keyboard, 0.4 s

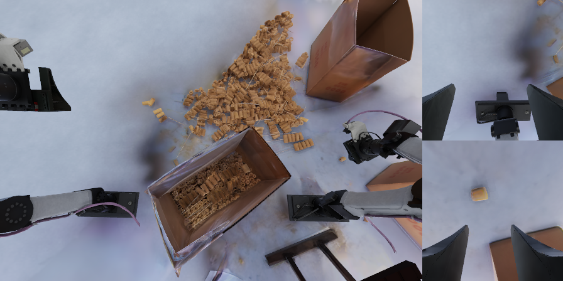R 633 736 152, 12 97 23, 86 -22 46, 51. L -448 418 227, 2 89 46, 100 -1 -4, 87. Camera 830, -1 96 28, 100 1 0

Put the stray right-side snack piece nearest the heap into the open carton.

-
